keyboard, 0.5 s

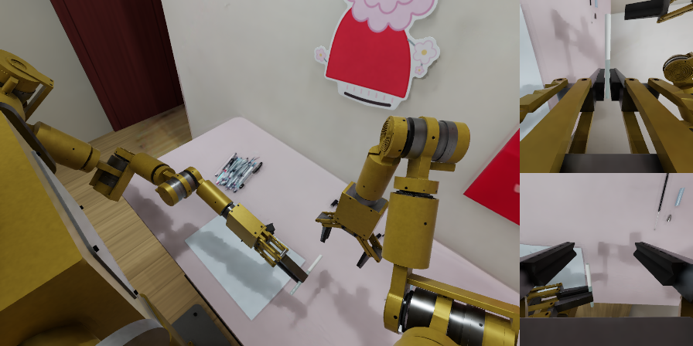R 206 650 325, 0 100 -1, 75 -1 -66, 90. L 95 660 268, 74 24 -63, 18 -97 -16, 8. Camera 764, 0 74 68, 100 0 0

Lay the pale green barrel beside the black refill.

R> a47 r1 s13 L> x8
